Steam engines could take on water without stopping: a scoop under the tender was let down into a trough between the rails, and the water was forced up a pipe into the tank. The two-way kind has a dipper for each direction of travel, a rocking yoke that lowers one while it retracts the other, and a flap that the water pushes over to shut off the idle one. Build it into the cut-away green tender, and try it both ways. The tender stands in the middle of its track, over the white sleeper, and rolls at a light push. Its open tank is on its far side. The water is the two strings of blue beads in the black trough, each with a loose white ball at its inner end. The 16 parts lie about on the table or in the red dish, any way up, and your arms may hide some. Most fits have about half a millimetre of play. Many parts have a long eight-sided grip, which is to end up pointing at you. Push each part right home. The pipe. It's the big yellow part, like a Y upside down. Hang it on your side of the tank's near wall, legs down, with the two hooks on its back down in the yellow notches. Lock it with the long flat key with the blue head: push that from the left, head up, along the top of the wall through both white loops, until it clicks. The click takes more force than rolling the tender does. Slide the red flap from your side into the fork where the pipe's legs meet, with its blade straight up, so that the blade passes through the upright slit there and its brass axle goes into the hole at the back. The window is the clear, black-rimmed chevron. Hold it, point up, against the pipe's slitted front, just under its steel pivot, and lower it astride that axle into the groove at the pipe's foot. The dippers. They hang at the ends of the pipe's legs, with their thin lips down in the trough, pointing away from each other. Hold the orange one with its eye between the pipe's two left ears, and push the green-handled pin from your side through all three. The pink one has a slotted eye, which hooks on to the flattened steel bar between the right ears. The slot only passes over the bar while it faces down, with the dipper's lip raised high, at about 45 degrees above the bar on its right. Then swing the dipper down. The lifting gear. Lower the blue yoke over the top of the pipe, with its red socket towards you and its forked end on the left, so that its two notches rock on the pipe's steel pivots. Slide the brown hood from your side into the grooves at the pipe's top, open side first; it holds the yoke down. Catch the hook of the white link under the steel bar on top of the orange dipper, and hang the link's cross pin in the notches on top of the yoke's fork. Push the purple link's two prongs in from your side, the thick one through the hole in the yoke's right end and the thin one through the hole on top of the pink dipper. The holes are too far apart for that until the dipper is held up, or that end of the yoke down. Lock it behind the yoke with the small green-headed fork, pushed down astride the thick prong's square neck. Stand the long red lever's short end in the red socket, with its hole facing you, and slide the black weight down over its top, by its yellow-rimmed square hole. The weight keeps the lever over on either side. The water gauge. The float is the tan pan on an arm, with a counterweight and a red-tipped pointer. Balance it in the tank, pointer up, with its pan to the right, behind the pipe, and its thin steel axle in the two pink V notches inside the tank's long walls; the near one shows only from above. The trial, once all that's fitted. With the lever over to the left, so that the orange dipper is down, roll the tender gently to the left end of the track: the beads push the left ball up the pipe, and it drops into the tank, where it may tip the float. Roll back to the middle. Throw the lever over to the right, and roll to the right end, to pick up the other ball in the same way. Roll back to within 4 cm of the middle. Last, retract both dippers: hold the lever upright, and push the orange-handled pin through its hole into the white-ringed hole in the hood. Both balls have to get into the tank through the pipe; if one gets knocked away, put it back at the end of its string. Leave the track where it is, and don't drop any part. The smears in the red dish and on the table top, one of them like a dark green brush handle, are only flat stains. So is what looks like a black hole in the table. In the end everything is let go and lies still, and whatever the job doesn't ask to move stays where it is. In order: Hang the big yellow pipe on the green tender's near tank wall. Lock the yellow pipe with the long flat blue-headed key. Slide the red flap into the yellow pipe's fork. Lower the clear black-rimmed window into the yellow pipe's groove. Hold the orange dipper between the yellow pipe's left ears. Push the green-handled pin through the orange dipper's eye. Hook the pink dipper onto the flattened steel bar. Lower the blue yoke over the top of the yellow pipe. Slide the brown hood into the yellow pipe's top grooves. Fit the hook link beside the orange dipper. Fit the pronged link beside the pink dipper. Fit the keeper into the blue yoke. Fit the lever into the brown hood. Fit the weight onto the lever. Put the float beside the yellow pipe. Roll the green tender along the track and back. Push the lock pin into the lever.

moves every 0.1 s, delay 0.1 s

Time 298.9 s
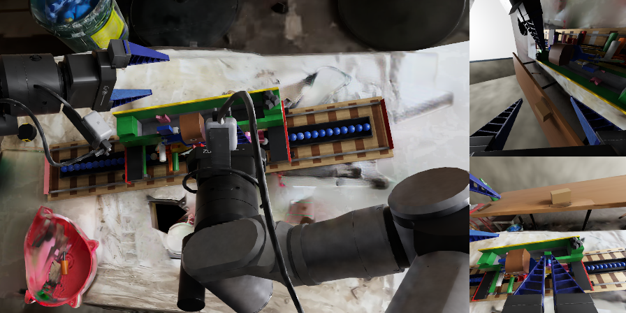C572 R468676319491544589599513504013e531612260 L441663335578558522444581484102e353608261

R499502498
R499502499
R500502499
R500501499
R500501498
R500501498
R500502499
R500502499
R500502499
R500501499
R500501499
R501501499
R501501499
R501501499
R501501499
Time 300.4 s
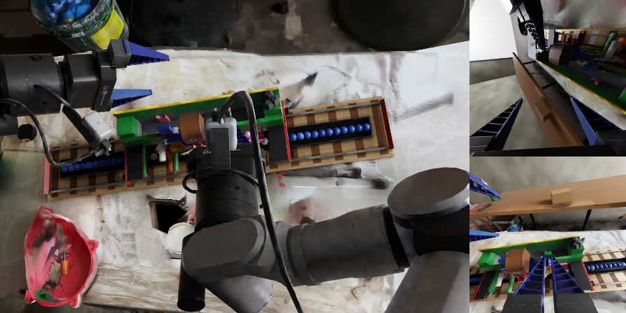C572 R467676319491544589599513504013e531612260 L441663335578558522444581484102e353608261

R502501499
R500501499
hold
R498500499
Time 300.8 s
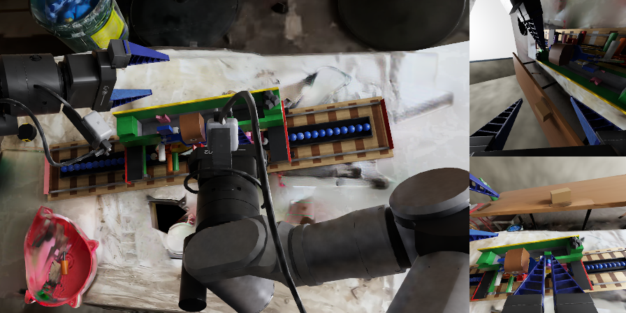C572 R468676319491544589599513504013e531612260 L441663335578558522444581484102e353608261

R498500499
R498500499
hold
R498501499
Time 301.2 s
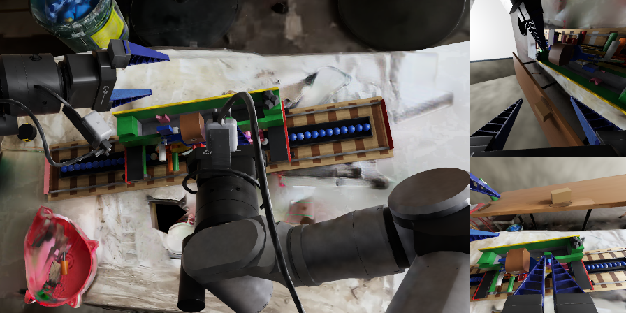C572 R467676319491544589599513504013e531612260 L441663335578558522444581484102e353608261

R498501499
hold
hold
hold
R500500500
hold
R501500500
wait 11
R500500499
hold
hold
hold
hold
R500500501
hold
hold
R500500502
hold
hold
R500499502
R500499502
hold
hold
R500500500
hold
hold
hold
hold
hold
R501497499
R501494499
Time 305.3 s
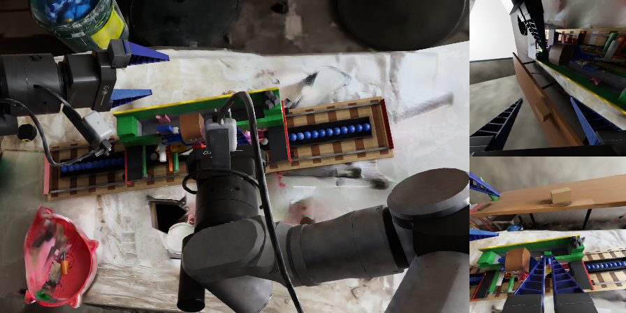C572 R467676319491544589599513504013e531612260 L441663335578558522444581484102e353608261

R501492500
R502491500
R502492500501500499490
R501492500
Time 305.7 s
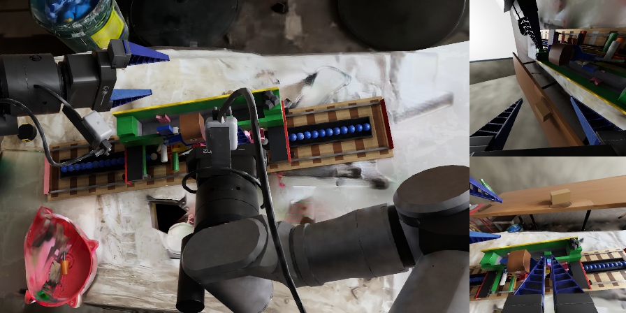C572 R468674319491544589599512504013e532611260 L441663335578558522444581484102e353608261

R500495500
R500498500
hold
hold
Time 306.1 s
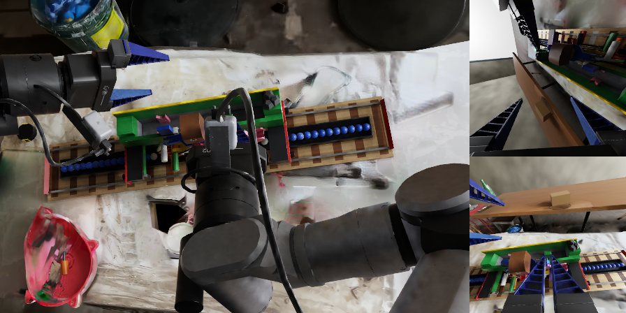C572 R468672319491544590599512504013e533610261 L441663335578558522444581484102e353608261

R500499500499498500490
R500500501497497500490
hold
R498498501
R499501500
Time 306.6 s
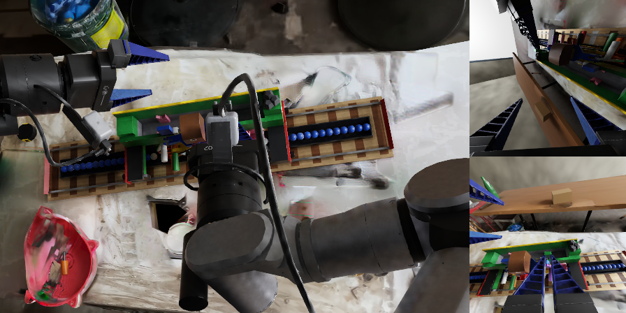C572 R469672319489546588599512506013e534608261 L441663335578558522444581484102e353608261

R499503500501500500490
R499504499
R499506497500501500490
R500506498501502500490
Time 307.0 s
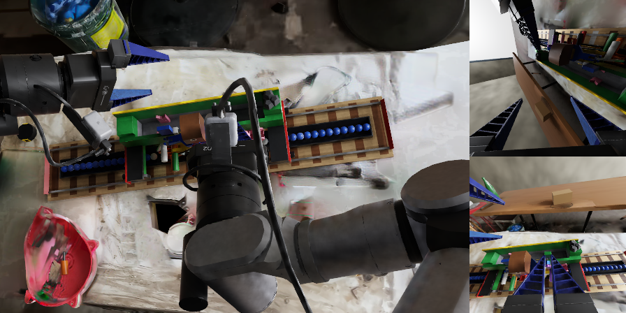C572 R468673319489545589599512506013e533609261 L441663335578558522444581484102e353608261

R499506498
R500506498
R500504499
R499504499
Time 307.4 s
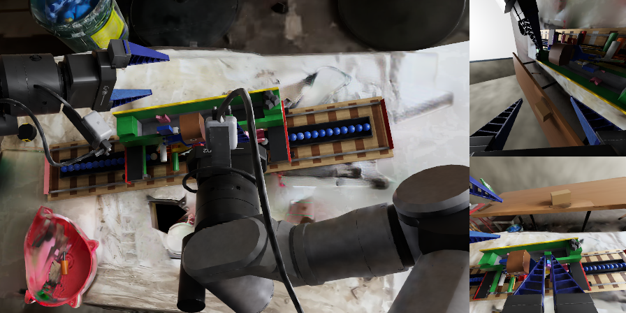C572 R468674319491544589599512505013e532611260 L441663335578558522444581484102e353608261

R498504498
R498505498
R499505499
R499505499
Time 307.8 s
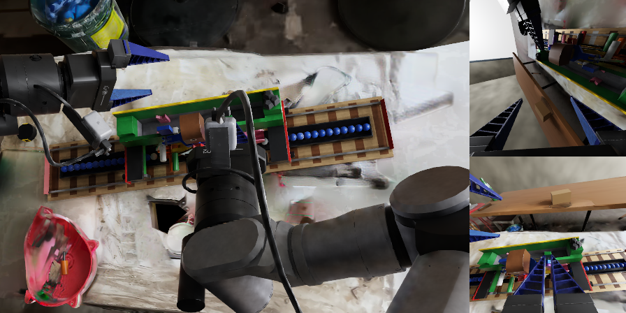C572 R468675319491544589599512505013e531611260 L441663335578558522444581484102e353608261

R499505499
R499504498
R500502498
R499502498
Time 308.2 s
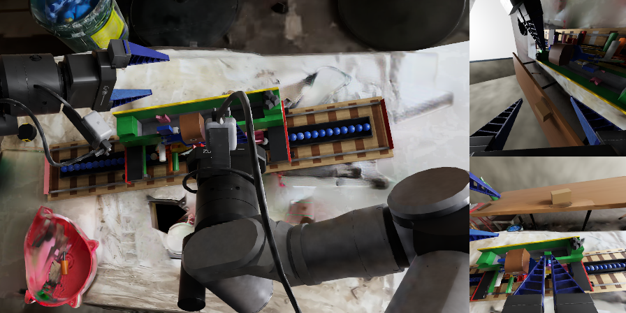C572 R468676320491544589599512505013e531612260 L441663335578558522444581484102e353608261

R499502498
R500502498
R500501498
R500501498
R500502499
R500502499
R500501499
hold
R500501499
R500501499
R500501499
R501501499
R501501499
hold
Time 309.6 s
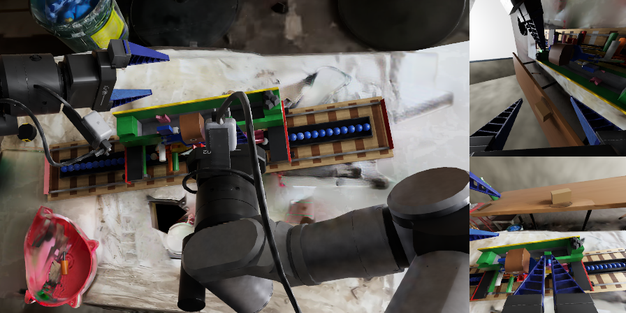C572 R468676319491544589599512505013e531612260 L441663335578558522444581484102e353608261

R501501499
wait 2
R499500499
hold
R498500500
R498500500
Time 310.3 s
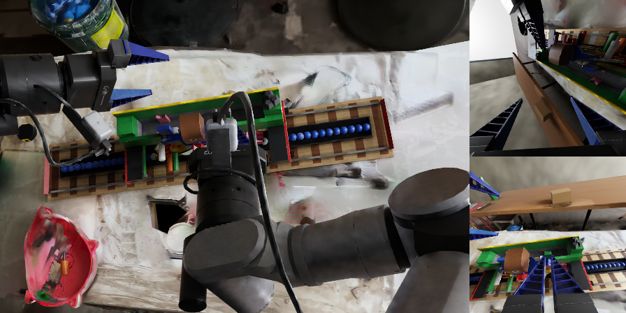C572 R468677319491544589599512505013e531612260 L441663335578558522444581484102e353608261

hold
R499500500
hold
R499500500
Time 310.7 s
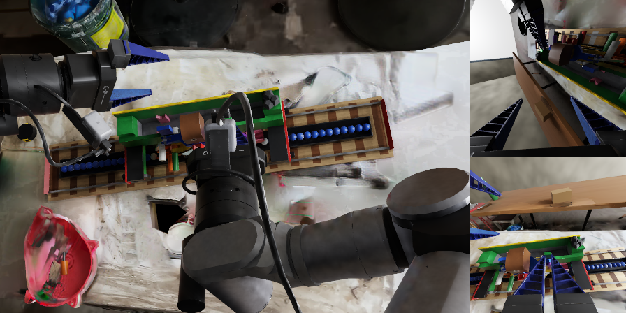C572 R467676319490544589599512505013e531612260 L441663335578558522444581484102e353608261

R498500500
R499500500
hold
R500500500
R501500500
hold
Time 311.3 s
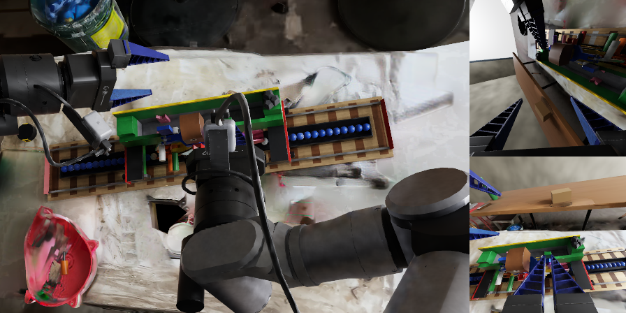C572 R467677319491544589599512504013e531612260 L441663335578558522444581484102e353608261

hold
hold
hold
hold
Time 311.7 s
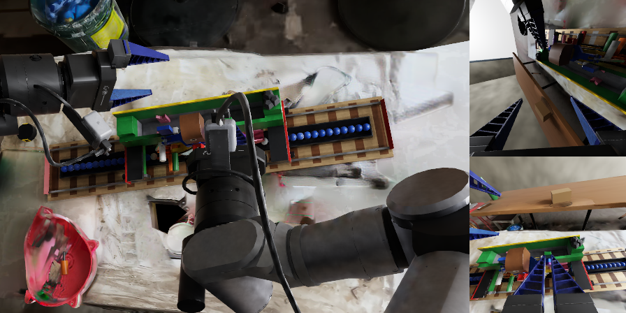C572 R467677319491544589599512505013e531612260 L441663335578558522444581484102e353608261

hold
hold
hold
hold
